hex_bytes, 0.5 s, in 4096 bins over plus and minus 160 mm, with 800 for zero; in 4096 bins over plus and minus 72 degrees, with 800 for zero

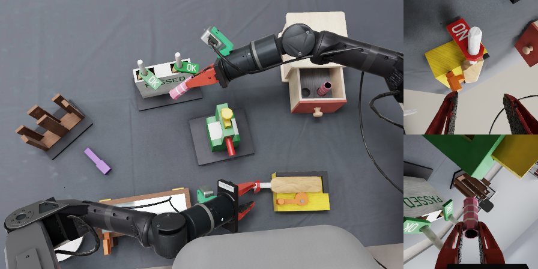R -16 719 276, -89 41 -19, -20 -73 -65, 20. L 113 806 39, 73 58 35, -2 -49 87, 41. Camera 921, 0 98 22, 100 0 0

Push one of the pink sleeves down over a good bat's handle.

7F67FD8048037F9807FFF8A49D258778282878693C
